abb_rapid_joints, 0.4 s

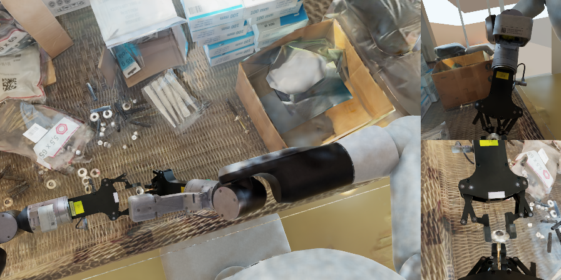R joints 60 28 -86 -121 58 51 -19, 300 140 101, 33 67 -67, 94 -18 28, 4. L joints -46 77 83 -94 -57 -38 -58, 297 171 125, 1 -98 -19, -99 2 -16, 23. Camera 183 36 932, 22 -6 -97, -26 -96 0
T_ROB_R: MoveAbsJ [59.8,27.6,-86.4,-121.2,57.6,51.2,-19.4], vmax, fine, tool0;
T_ROB_R: g_MoveTo 3.7;
T_ROB_L: MoveAbsJ [-46.2,76.6,82.5,-94.2,-57.1,-38.5,-58.5], vmax, fine, tool0;
T_ROB_L: g_MoveTo 23.3;

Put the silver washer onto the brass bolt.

T_ROB_R: MoveAbsJ [59.9,27.6,-86.4,-121.2,57.6,51.1,-19.3], vmax, fine, tool0;
T_ROB_R: g_MoveTo 0.0;
T_ROB_L: MoveAbsJ [-45.9,76.6,82.8,-94.3,-56.6,-38.9,-57.9], vmax, fine, tool0;
T_ROB_L: g_MoveTo 17.9;
